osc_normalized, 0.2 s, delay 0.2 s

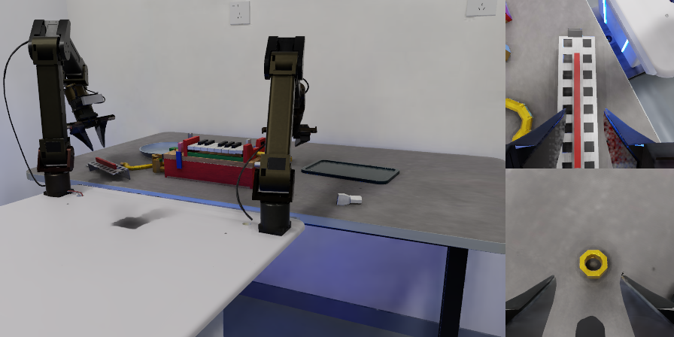R 543 -129 67, 62 34 -71, 45 -89 -3, 56. L 201 352 93, -14 -50 -85, -91 41 -8, 32. Camera -817 -631 371, 88 40 -26, 41 -91 -1

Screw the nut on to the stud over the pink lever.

[-0.001, 0.001, -0.004, 0.002, -0.004, 0.000, -0.33, 0.000, 0.000, 0.000, 0.000, 0.000, 0.000, 0.22]
